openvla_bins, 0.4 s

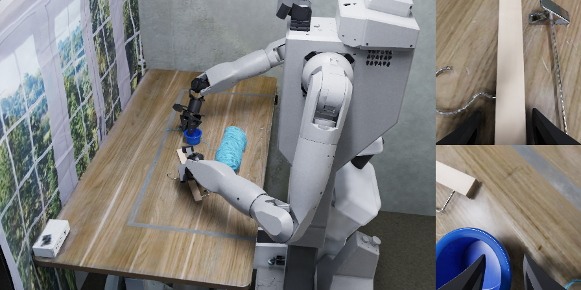R -138 -64 2307, -29 95 6, -65 -24 72, 36. L -116 123 2075, -18 26 95, 96 -15 23, 48. Camera 1294, 0 -83 -56

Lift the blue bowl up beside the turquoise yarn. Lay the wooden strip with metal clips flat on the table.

127 128 127 127 127 127 0 128 128 128 128 129 129 0
